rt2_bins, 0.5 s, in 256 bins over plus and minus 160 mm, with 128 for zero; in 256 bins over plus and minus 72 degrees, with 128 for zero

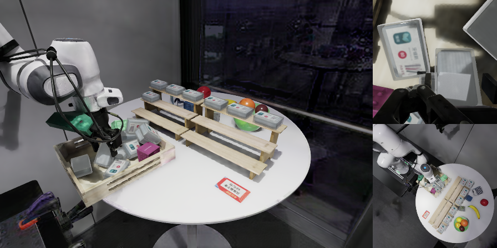R 383 92 48, 5 3 -100, -41 91 1, 64. Camera 200 -490 453, 60 64 -49, 73 -69 -1

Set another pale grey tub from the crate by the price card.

0 128 128 128 128 128 128 59
